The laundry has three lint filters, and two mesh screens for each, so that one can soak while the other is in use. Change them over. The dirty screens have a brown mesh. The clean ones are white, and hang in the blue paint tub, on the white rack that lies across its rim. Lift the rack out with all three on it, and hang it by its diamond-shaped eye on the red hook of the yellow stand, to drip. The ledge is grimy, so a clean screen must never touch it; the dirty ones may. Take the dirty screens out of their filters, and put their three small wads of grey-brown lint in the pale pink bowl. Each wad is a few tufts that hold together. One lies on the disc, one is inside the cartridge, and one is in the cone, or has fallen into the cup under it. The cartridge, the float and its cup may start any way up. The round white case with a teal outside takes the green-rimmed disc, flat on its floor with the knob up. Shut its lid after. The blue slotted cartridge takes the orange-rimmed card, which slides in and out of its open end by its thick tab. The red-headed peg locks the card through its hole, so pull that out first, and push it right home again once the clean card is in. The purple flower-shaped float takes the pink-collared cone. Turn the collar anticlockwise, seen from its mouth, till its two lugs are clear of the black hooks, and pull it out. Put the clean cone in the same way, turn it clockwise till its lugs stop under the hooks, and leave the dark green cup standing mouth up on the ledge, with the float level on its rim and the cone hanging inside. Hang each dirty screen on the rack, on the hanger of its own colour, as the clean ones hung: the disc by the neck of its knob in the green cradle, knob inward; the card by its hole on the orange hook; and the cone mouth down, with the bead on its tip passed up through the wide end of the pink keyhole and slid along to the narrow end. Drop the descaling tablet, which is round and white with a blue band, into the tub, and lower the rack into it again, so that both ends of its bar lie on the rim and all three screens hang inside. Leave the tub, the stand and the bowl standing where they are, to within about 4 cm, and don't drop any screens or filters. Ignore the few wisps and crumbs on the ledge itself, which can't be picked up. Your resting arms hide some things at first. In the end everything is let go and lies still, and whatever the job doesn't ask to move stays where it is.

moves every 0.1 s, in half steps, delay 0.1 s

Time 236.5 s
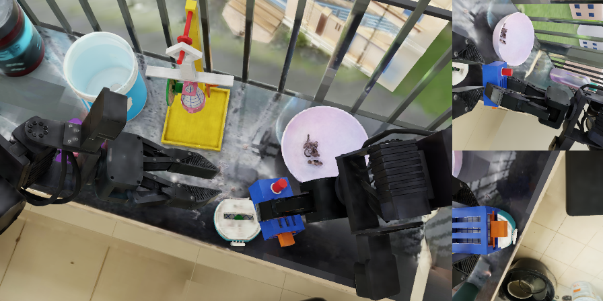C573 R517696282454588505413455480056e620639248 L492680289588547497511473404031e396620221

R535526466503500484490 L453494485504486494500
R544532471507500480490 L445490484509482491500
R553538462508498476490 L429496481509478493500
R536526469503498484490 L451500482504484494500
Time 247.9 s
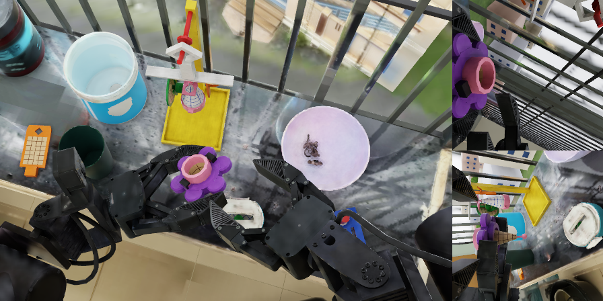C573 R499668288440555558428497430077e616645244 L499678294594490531524454414085e406641208

L521508491498506496490
L517506493498504496490
L512504495498504496490
L510502495
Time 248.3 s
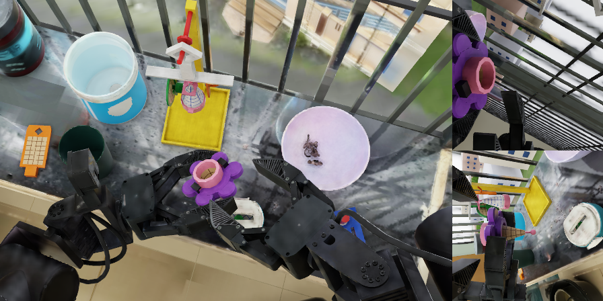C573 R499668288440555558429497430077e616645244 L503680293595488528519453414085e409644209

L510504495498504498490
L512502495
L510502497500504496490
L506498500
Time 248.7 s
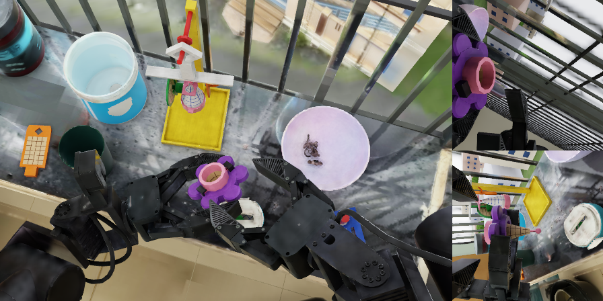C573 R499668288440555558429497430077e616645244 L505681291596487526516451414085e410645210

hold
L500496502
hold
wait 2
R500500500500500500477
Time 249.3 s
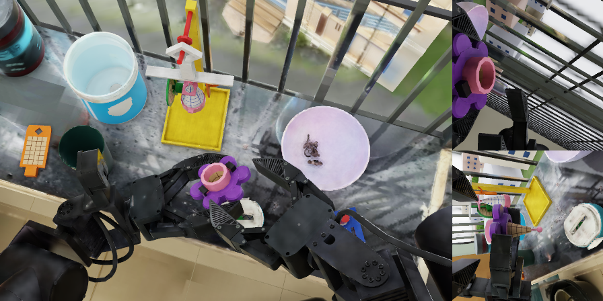C573 R499668288440555559429497430077e616645244 L505681291596486525515451414085e411646211

R500500500500500500477
R500500500500500500482
R500500500500500500493
hold
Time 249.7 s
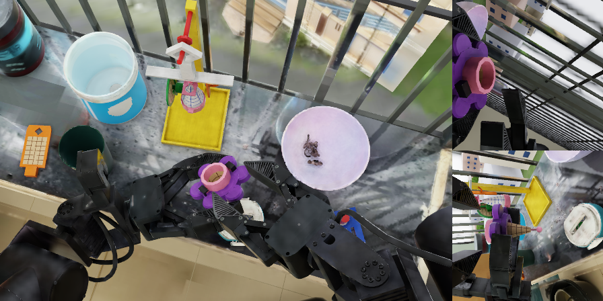C573 R499668289440555559429497430056e616645244 L505681291596485525515451414085e411646211

hold
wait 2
R487512509
R477522518502498500500
R477520516
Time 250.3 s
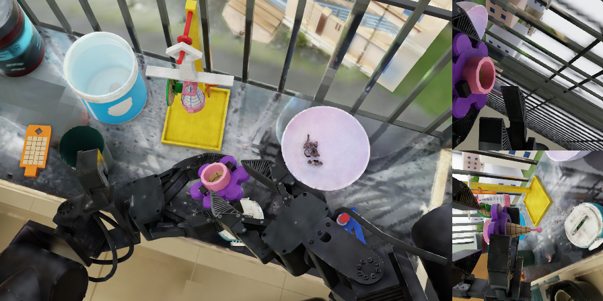C573 R497669290440554559429497430055e615646244 L505681291596485525515452414085e411646211

R481516513
R483514513
R485512513
R487510509
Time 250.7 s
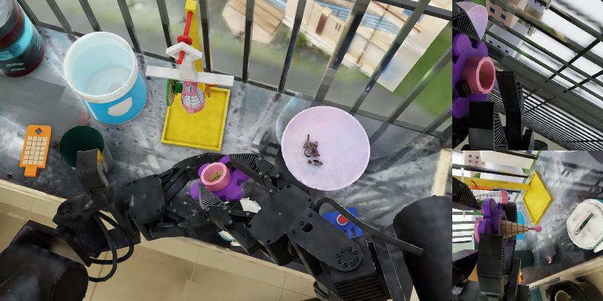C573 R494673293440554558429497429055e611648245 L505681292596485525515452414085e411646211

R489508509
R491508507
R491508509
R489508507
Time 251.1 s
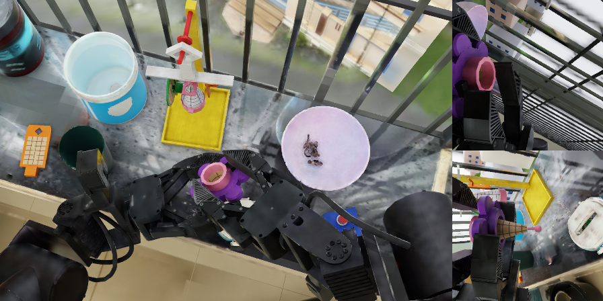C573 R492675295440554558429497429055e609649246 L505681292596485525515452414085e411646211

R494504506
hold
hold
hold
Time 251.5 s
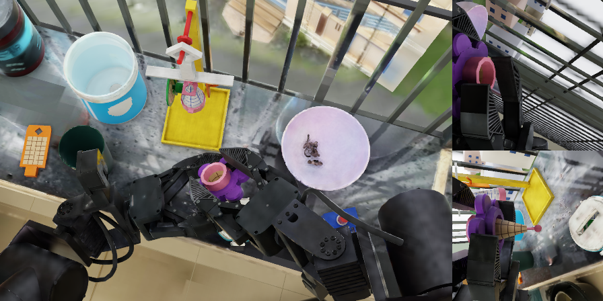C573 R491675295440554559429497429055e608649246 L505681292596485525515452414085e411646211

hold
R500500500500498500460
R500500500500498500460
R502500500500500500460
R500500498500500500462
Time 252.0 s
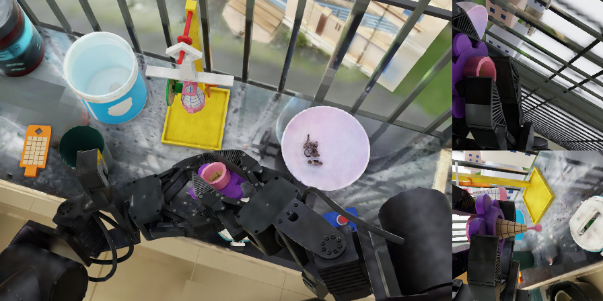C573 R491675296439554558430497429040e609649247 L505681292596485525515452414085e411646211

R500500498500500500462
R500500498500500500462
R500500498496488506490
R498500496489476511490
R500500498487470513490
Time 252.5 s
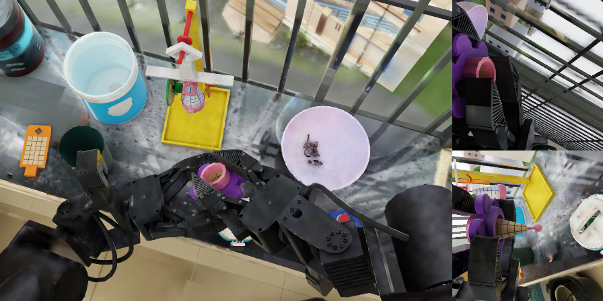C573 R490675295435553553434494425040e611647247 L505681291596485525515452414085e411646211

R500500498487470513490
R502500498487470513490
R502500498485472513490
R502500500485472513490
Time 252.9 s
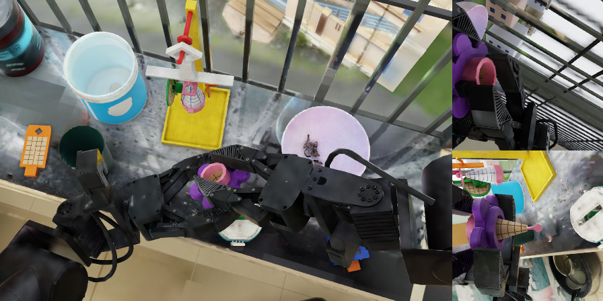C573 R490675294420550532453480414040e620639250 L505681291596485525515452414085e411646211

R500500500487470513490
R500502500487470513490
R502502500487472513490
R502500500487472513490
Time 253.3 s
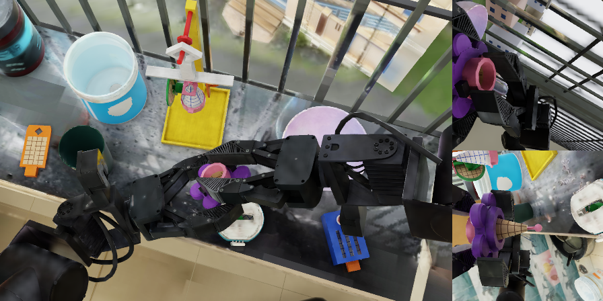C573 R490675294410544509475467409040e621635253 L505681291596485525515452414085e411646211

R500500500487472513490
R489480513491480509490
R480460523496490506490
R467430536
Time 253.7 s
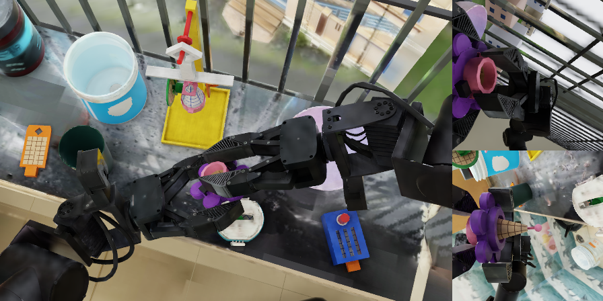C573 R489673294407537490493458409040e618635258 L505681292596485525515452414085e411646211

R463418541
R462408549502500502490
R466408550500502502490
R501430540489510509490
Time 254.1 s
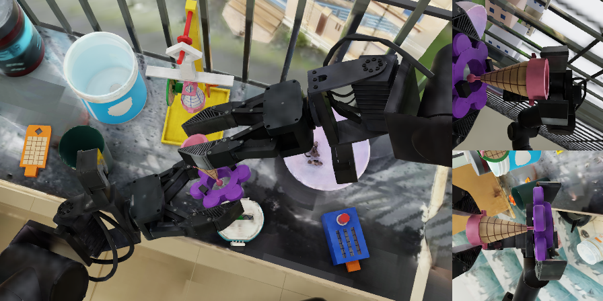C573 R482659301407536488494456410040e612633265 L505681292596485525515452414085e411646211

R532454528477518514490
R555490522471522514490
R557498518471522514490e542510445
R559506514469522514490e542508441
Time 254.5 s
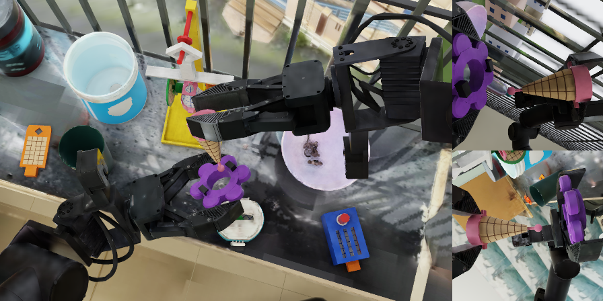C573 R488650306403525494490442419040e616632262 L505681292596485525515452414085e411646211

R559506514469522516490
R561516512471524514490
R561522510471524514490
R560530506469522514490
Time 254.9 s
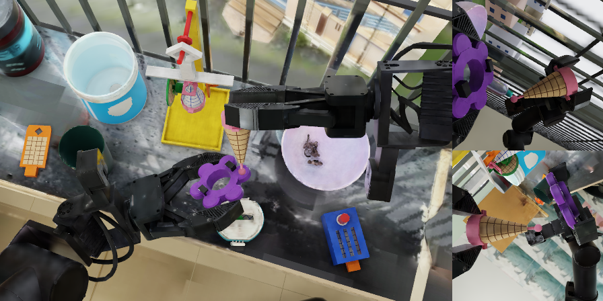C573 R499650309401513506486425435040e624633251 L505681292596485525515452414085e411646211

R560534506469522514490
R564542509469524514490
R564546509471524514490
R564552507471522512490
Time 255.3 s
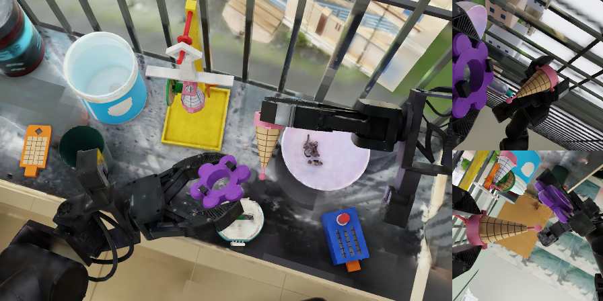C573 R511655310402505520487412455040e630631241 L505681292596485525515452414085e411646211

R562552506471522512490
R542536505481514507490
R540538503483514507490
R549540510479518513490
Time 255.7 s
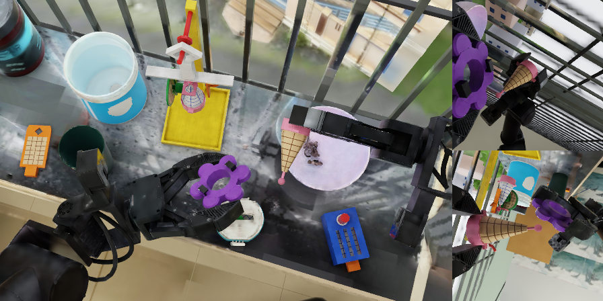C573 R521664312405502532489405472040e633630233 L505681292596485525515452414085e411646211

R542542505481516509490
R540544505483516507490
R548546507481518511490
R544548507481516509490
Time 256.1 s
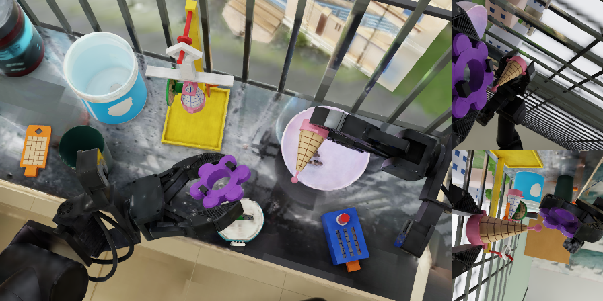C573 R529671313409500542494401486040e633630229 L505681292596485525515452414085e411646211

R542548507477516510490
R542550505473516516490
R528550498469512518490e483524485
R512540497468506520490
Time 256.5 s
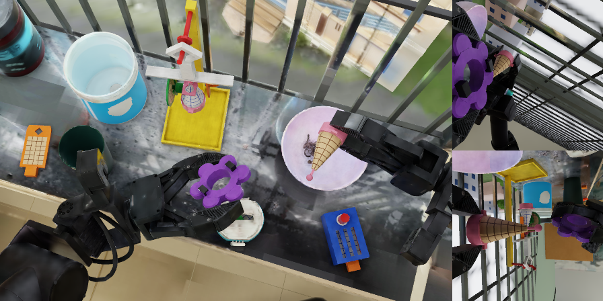C573 R538681314414500552503400504040e632633225 L505681292596485525515452414085e411646211

R502528496468502520490
R500524500469500518490
R496522498470500520490
R496522500470500520490
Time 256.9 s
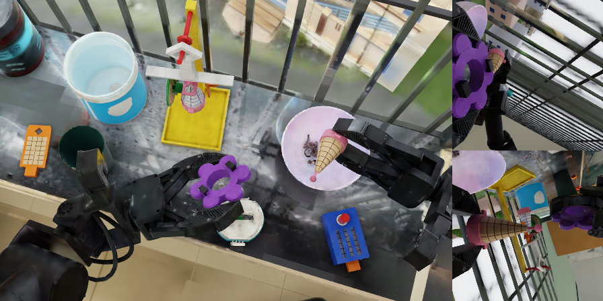C573 R538687313415500553517405527040e629637226 L505681292596485525515452414085e411646211

R496522498468500520490
R498518500468500520490
R496518500470500520490
R496518500471500518490
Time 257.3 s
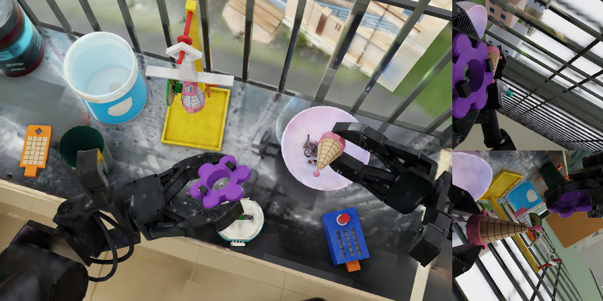C573 R538691312415500553530417547040e626640228 L505681292596485525515452414085e411646211

R498516500469500518490
R498514500468500520490
R498512500470498520490
R498512500470498520490
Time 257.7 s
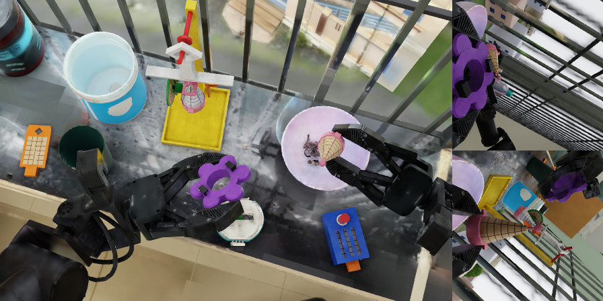C573 R538694312416500554541435564040e623643230 L505681292596485525515452414085e411646211

R498510504470500520490
R496512500468500520490
R496510498468498520490
R496510498470498520490
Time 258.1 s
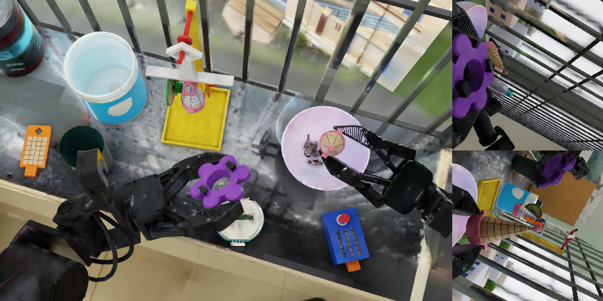C573 R538695313416500554549458576040e620645231 L505681292596485525515452414085e411646211

R496506498483498511490
R494504498
hold
hold
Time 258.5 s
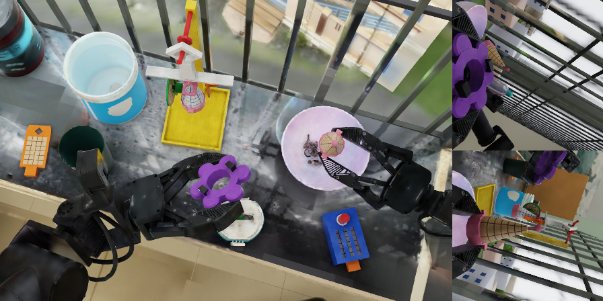C573 R538697312415500553551470581040e620645231 L505681292596485525515452414085e411646211

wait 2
R510498495484496495490
R521498487469492490490
R526494476465486487490
R520496469463486487490
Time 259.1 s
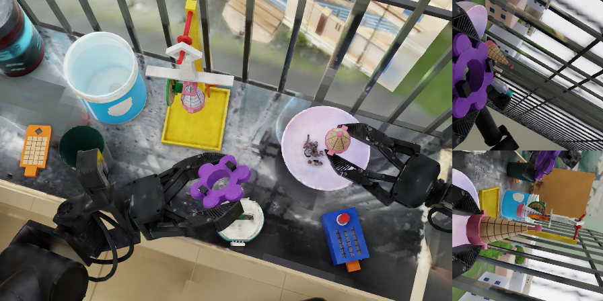C573 R541696312414511550547479586040e627638232 L505681292596485525515452414085e411646211

R520496469463490487490
R518494467463490487490
R517498465463492487490
R518496467463494487490
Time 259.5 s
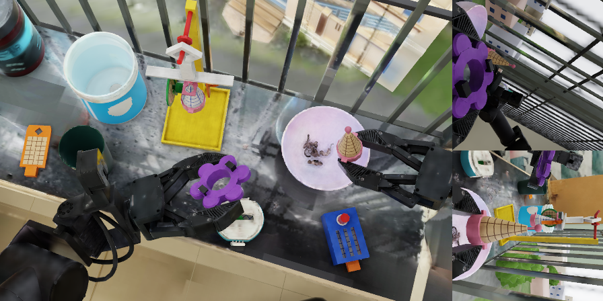C573 R546696308413531539541500591040e637620236 L505681292596485525515452414085e411646211

R517498463463494485490
R517498463463496483490
R517496465465498483490
R516494467465500483490
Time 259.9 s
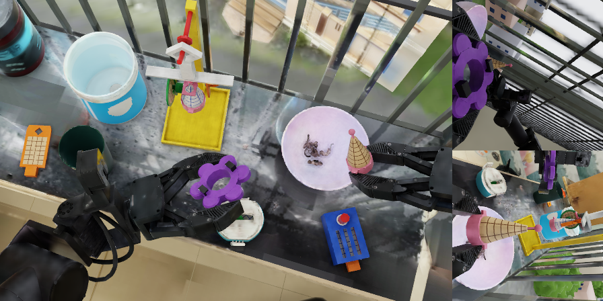C573 R550697301417549526541521589040e642604240 L505681292596485525515452414085e411646211

R516494467467502482490
R516494467467502482490
R520498469469502480490
R520498469470504478490
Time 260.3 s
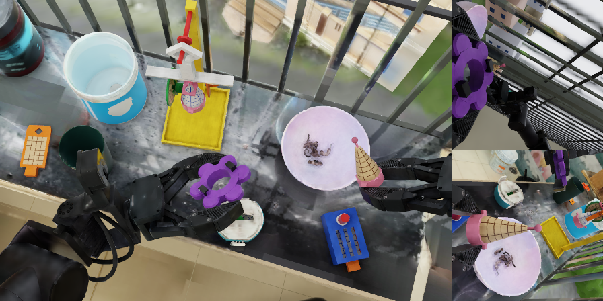C573 R554697293425565513547538580040e642592244 L505681292596485525515452414085e411646211

R522500470472506476490
R524500472474506474490
R528504472476506472490
R530504474478506472490
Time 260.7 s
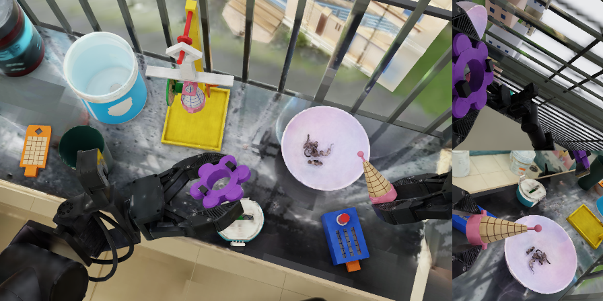C573 R560699286439579500558545568040e642586245 L505681292596485525515452414085e411646211

R534508474478508470490
R534510476480508470490
R539512481484508469490e500544500
R545514485486508467490
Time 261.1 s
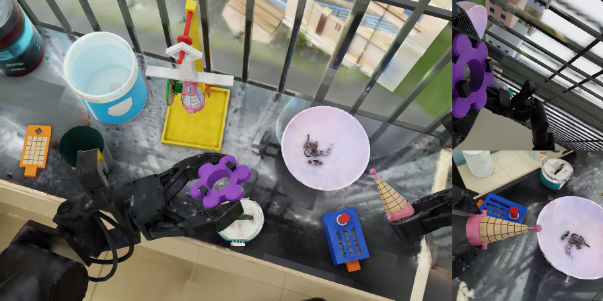C573 R569702279458590489572540556040e641590245 L505681292596485525515452414085e411646211

R549516488488508465490
R551520492492508465490
R557524494494506466490e488572497
R561526492494504466490e486560501
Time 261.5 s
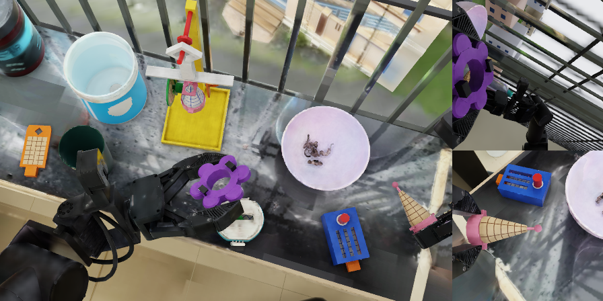C573 R581706275483597483584524550039e641602245 L505681292596485525515452414085e411646211

R534516498497504480490
R530516500499502482490
R540520501501502480490
R536522497499502482490
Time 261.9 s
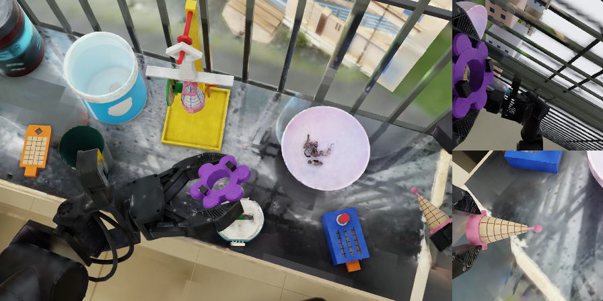C573 R590710274500598481588509547039e639610245 L505681292596485525515452414085e411646211

R530516498501502484490
R514510497501502492490
R506512498
R506518500500500496490
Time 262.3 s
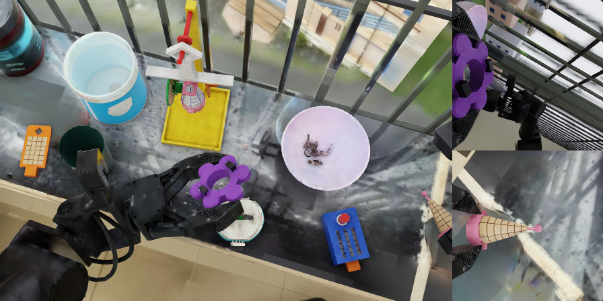C573 R594713273508598481589502546039e638612245 L505681292596485525515452414085e411646211

R504520498
R500514498e497498508
R502512502e499494508
R506512504
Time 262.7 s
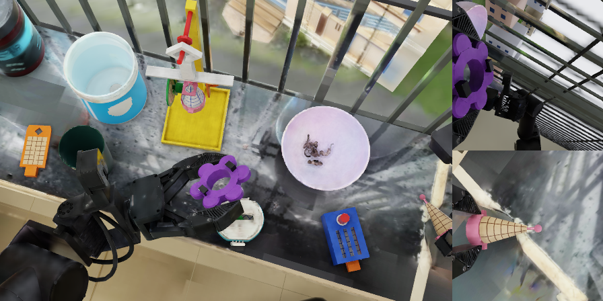C573 R595716273509598481589501546039e637613246 L505681292596485525515452414085e411646211

R502514504
R500512502
R500506500
R500502500
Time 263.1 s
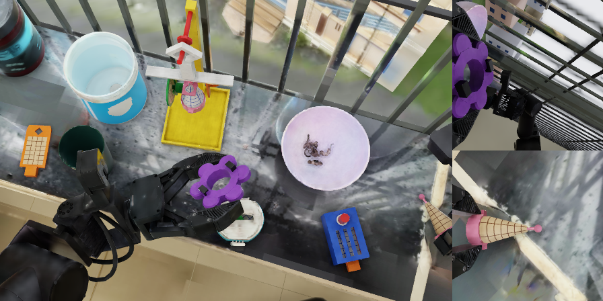C573 R595718273509598481589500546039e637614246 L505681292596485525515452414085e411646211

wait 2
R500502500500500500515
R500502500500500500515
R502502500500500500513
R500500500500500500506
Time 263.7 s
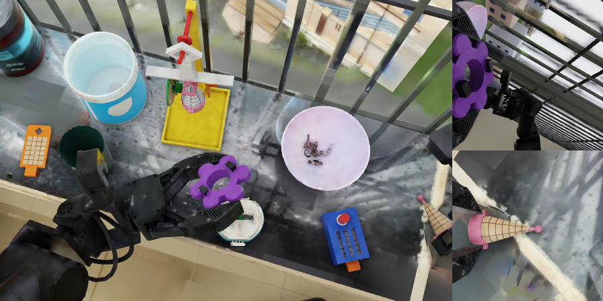C573 R595718273509598481589500546049e637614246 L505681292596485525515452414085e411646211

hold
hold
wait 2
R500486502 L472488496494502498490
R498472506 L444478494488506495490
